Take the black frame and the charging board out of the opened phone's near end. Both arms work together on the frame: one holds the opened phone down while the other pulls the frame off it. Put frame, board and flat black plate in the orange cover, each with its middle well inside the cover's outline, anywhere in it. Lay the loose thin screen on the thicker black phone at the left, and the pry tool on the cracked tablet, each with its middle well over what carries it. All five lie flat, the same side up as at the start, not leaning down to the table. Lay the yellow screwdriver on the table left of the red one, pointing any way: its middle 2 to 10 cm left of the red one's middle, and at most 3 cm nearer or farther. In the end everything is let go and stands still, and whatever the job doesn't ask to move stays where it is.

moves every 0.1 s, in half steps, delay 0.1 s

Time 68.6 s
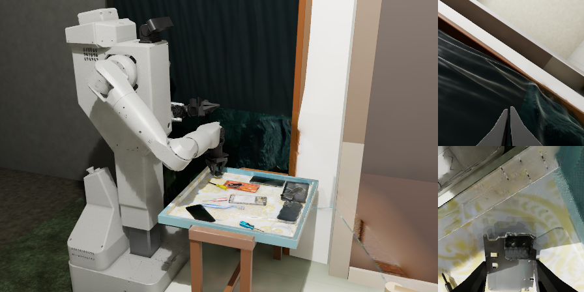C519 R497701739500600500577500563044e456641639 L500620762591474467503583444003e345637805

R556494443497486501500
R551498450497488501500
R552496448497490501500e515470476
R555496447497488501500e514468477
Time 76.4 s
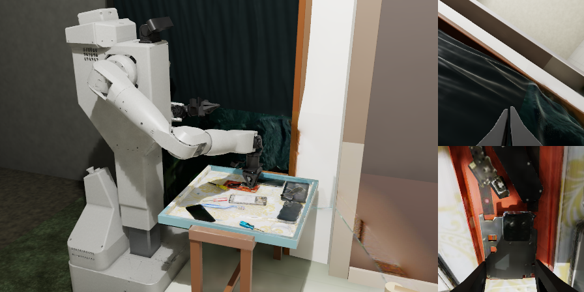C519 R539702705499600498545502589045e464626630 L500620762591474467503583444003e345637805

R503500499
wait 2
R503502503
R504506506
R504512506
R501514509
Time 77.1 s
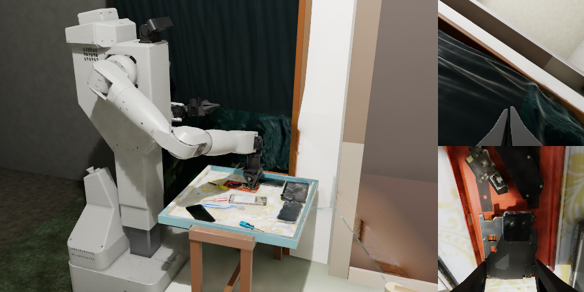C519 R540703705500600498545502589045e464626631 L500620762591474467503583444003e345637805

R499514504
R497512503e491516507
R499506502500500500514e492514506
R497504503500500500507
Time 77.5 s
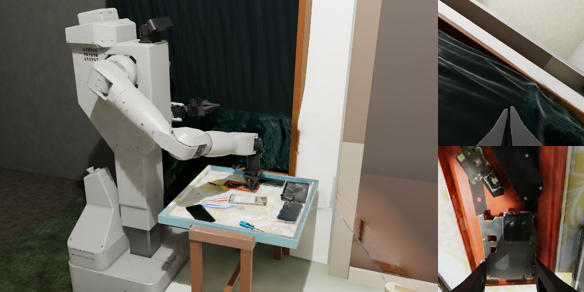C519 R540705705500600498545501589046e464628632 L500620762591474467503583444003e345637805

hold
hold
hold
hold
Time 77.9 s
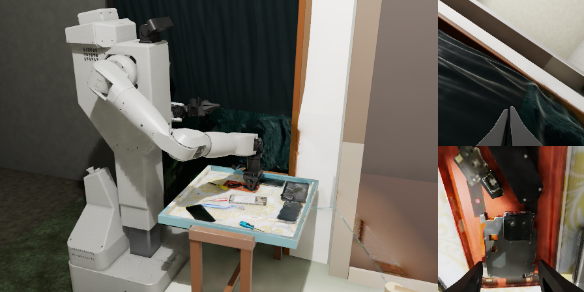C519 R540705705500600498545502589052e463629632 L500620762591474467503583444003e345637805

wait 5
R500494500
R500486500
R498470499
R496458501
R477460505502506501500
R465466498500510500500
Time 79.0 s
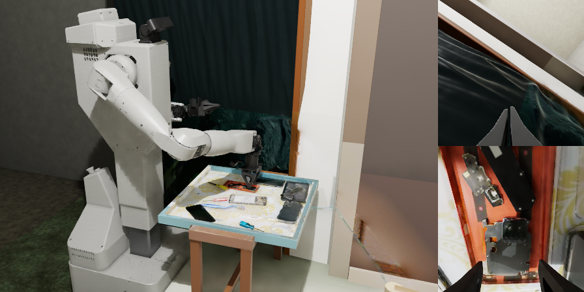C519 R537701707499600498544502590052e463628631 L500620762591474467503583444003e345637805

R441484500500512500495
R427498504500512500495
R435502505502508501492
R429510503501508503492e475504470
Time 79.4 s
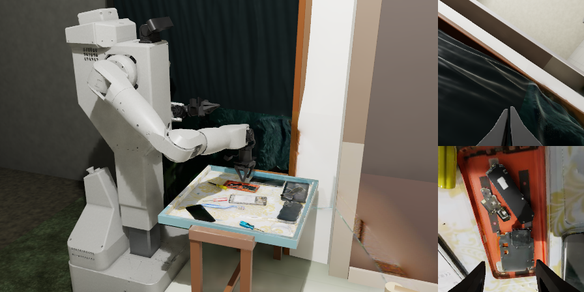C519 R529695708501600498551501586046e460628626 L500620762591474467503583444003e345637805

R427506504499510502492e475502468
R429500503500510500492
R430498505502510501492
R435500503500510500493
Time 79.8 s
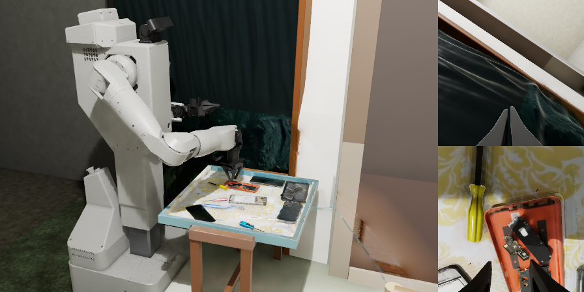C519 R515696710500600498557501582033e455630621 L500620762591474467503583444003e345637805

R438504502499508502500
R454504503
R465504503502506501500
R472504501500508500500
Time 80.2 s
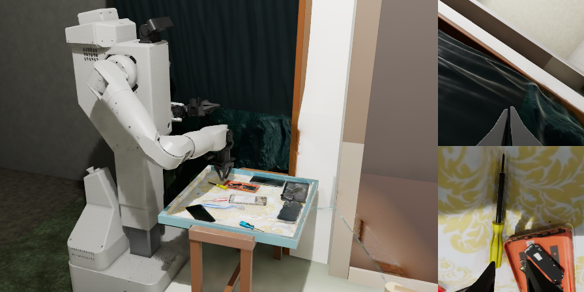C519 R505696711500600498561502579029e451631618 L500620762591474467503583444003e345637805

R473506499500508500500
R477504498
R481504500500504500500e497496490
R488510498499506502500e498496495
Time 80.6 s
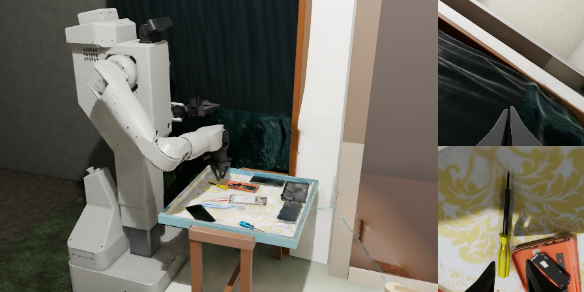C519 R501697711500600498564501577029e449633618 L500620762591474467503583444003e345637805

R494512498500506500500
R496512499
R497510501
R499510497
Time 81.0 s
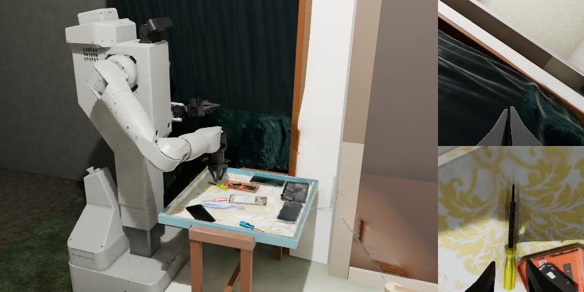C519 R499699712500600498566502575029e449633617 L500620762591474467503583444003e345637805

R501506498
R501504498
hold
hold
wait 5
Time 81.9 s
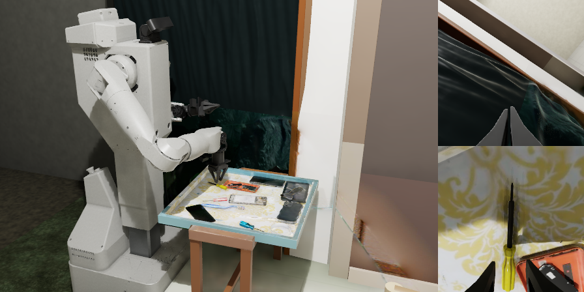C519 R499699712500600499566501575029e448633617 L500620762591474467503583444003e345637805

hold
R498502499500502500500
R497504501
R496506501500504500500
R496506501500506500500
R496508501
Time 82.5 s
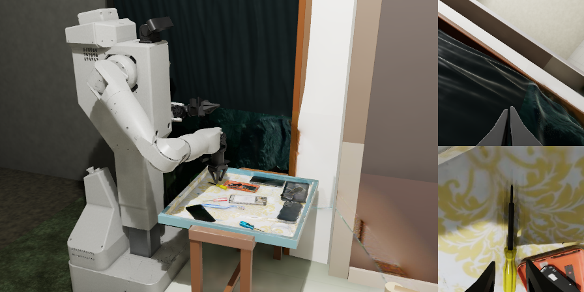C519 R498700712500600499568501574029e448634617 L500620762591474467503583444003e345637805

R496508501500504500500
R497512501
R499514502
R500514500
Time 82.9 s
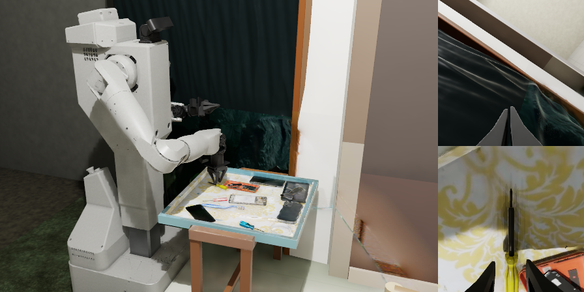C519 R498702712500600499569501572029e447635617 L500620762591474467503583444003e345637805

R499512502
R499512502
R499512502
R499514502
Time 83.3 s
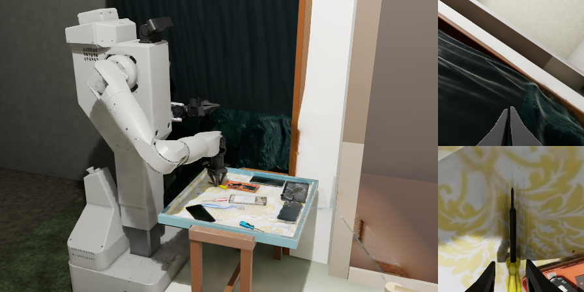C519 R498704711500600498570501571029e446635618 L500620762591474467503583444003e345637805

R499508502500500500495e492514506
R499504502500500500495e492512506
R496502505501500503490
R497500503502498501490
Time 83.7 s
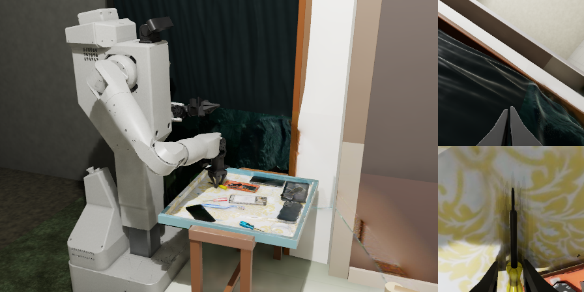C519 R498706711500600498570501571022e445637618 L500620762591474467503583444003e345637805

R499500502500498500490
R501498504500500500492
R499498502500500500495
R499500502500500500495
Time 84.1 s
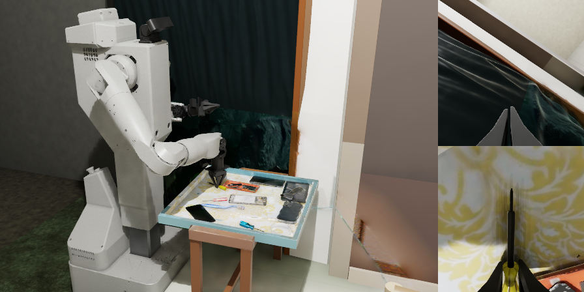C519 R498706711500600498570501571015e445637618 L500619762591474467503583444003e345637805

R500500500500500500505
R498500499
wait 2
R497494497
R495486496
R496474492500498500500
R496462492500494500500
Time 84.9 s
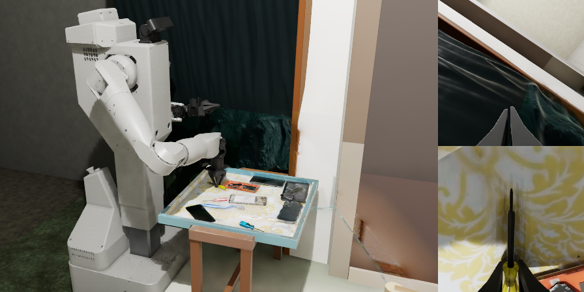C519 R497705711499600498570502572014e445637618 L500619762591474467503583444003e345637805

R502468488500484500500
R510476482501472498500
R513486475501466498500
R511492470498462499500
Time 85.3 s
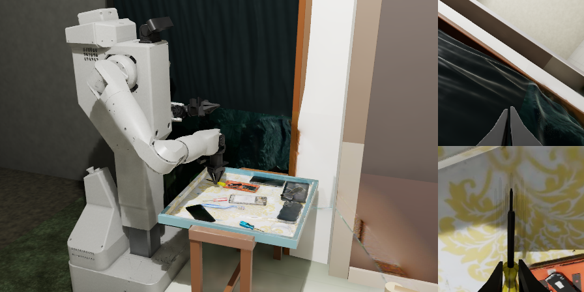C519 R497701709499600499559501581014e446634616 L500619762591474467503583444003e345637805

R509496467498462499500
R513494469501462498500
R514494467501462498500e488492481
R514496465498460499500e484498484
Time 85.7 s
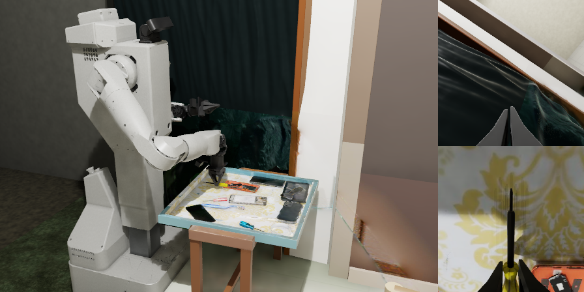C519 R498701704499600499534502594014e446630611 L500619762591474467503583444003e345637805

R511498468498462499500
R504504470500462500500
R507500468500462500500
R514494465499462497500e484498484
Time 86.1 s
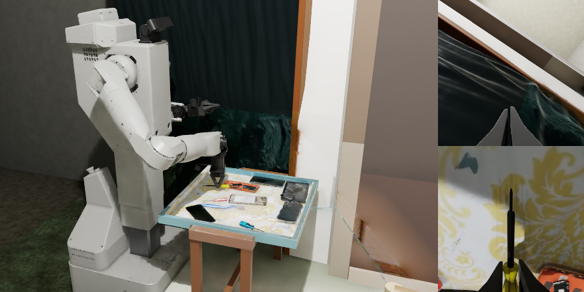C519 R498701699499600499506501600014e444628609 L500619762591474467503583444003e345637805

R520494473499462496500e484504490
R509506482501462498500
R490522492499472504500
R498518495499484502500
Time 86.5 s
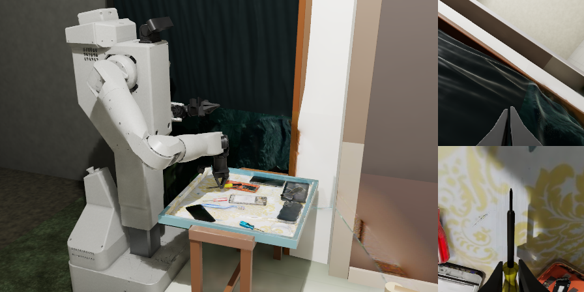C519 R501700695501600499479501598014e443627606 L500619762591474467503583444003e345637805

R508510494499490497500
R505508498500494500500
R503508499
R503508499
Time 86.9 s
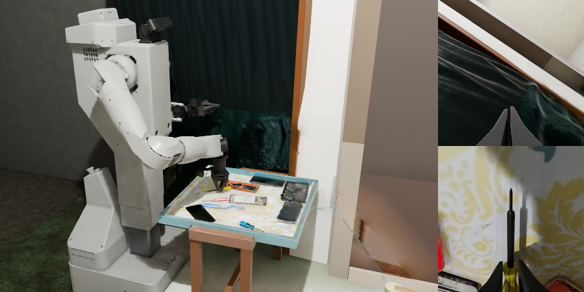C519 R501703694501600498473502596014e443627606 L500619762591474467503583444003e345637805

R501504498
R502500501
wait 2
R501502496
R501504492
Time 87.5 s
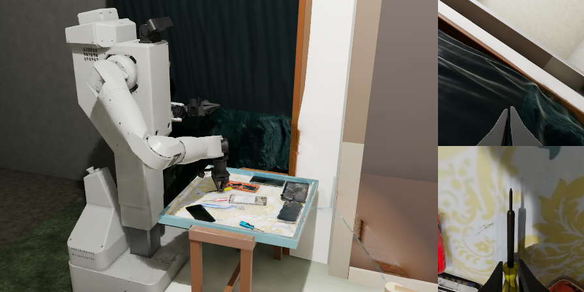C519 R502704694501600498473502596014e442627606 L500619762591474467503583444003e345637805

R500508489
R499512491
R498512493
R498510495
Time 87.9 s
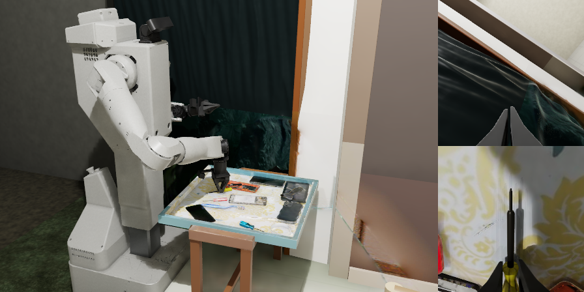C519 R502705694502600499473502596014e442628606 L500619762591474467503583444003e345637805

R498506495500500500514
R499504496500500500510
R499502496500500500506
R499502496
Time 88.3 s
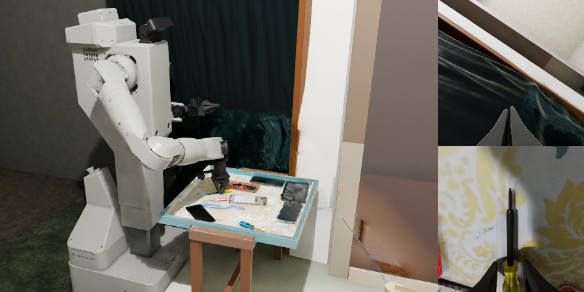C519 R502705694502600499473502596025e442628606 L500619762591474467503583444003e345637805

hold
hold
hold
hold
hold
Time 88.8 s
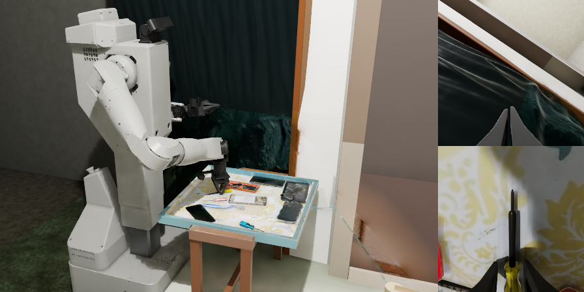C519 R502706693501600499473502596024e442628606 L500619762591474467503583444003e345637805

hold
R500492500
R500486500
R500468500
R501454498
R496452492501512498500
R500456481499522497500
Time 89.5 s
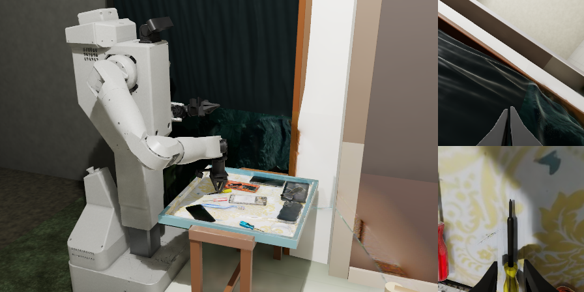C519 R500702693500600498474501597024e441627604 L500619762591474467503583444003e345637805

R487478464498532499540
R479492452500536500540
R475498445500538500540
R472498439500538500531
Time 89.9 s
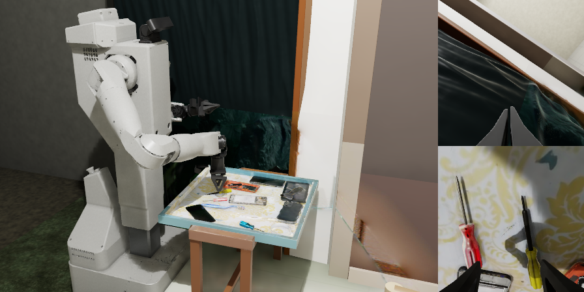C519 R499697686502600498495502600062e437624599 L500619762591474467503583444003e345637805

R467502442499538502519e437508469
R467502444501538503508e436506471
R466504446501540503500
R464504445501538503500
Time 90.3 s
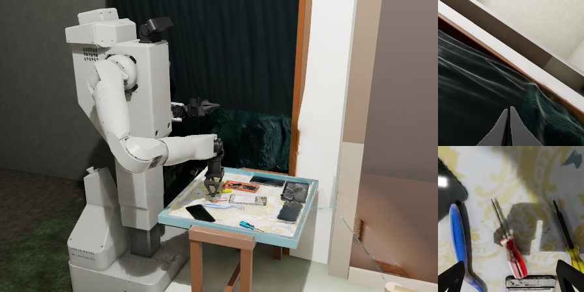C519 R495696674501600498522502597086e426624593 L500619762591474467503583444003e345637805

R469500444500538500500
R471498443500538500500
R469500444501538503500
R469502444501538503500
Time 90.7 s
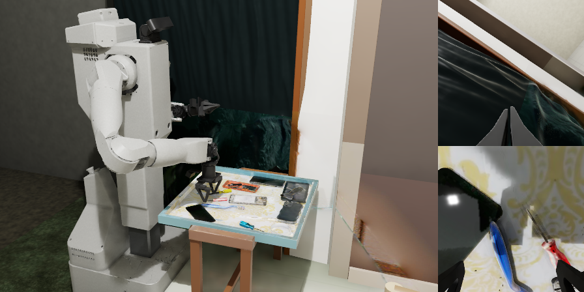C519 R489697663501600498547502588086e415622588 L500619762591474467503583444003e345637805

R471500443500540500500
R471500445500538500500
R480500467502522501500
R482500473502522501500
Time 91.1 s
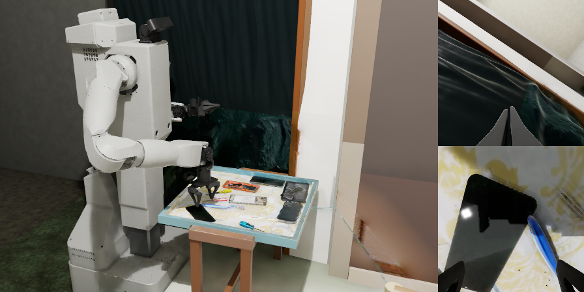C519 R485697652500600498568502573086e406619583 L500619762591474467503583444003e345637805

R484498473502526501500
R483498475500524500500
R484504473499526502500
R488506481502528501500
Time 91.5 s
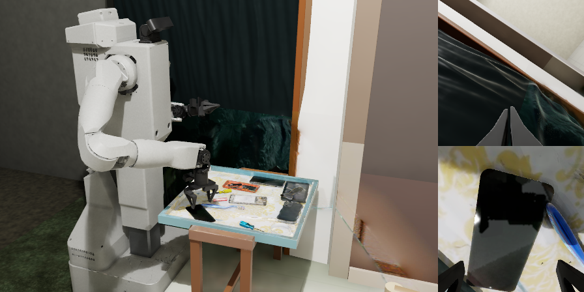C519 R482697647500600498579501562086e401617581 L500619762591474467503583444003e345637805

R491504488502524501500
R492508493500516500500
R496512501500512500500e492514506
R499514504502512501500e495518509
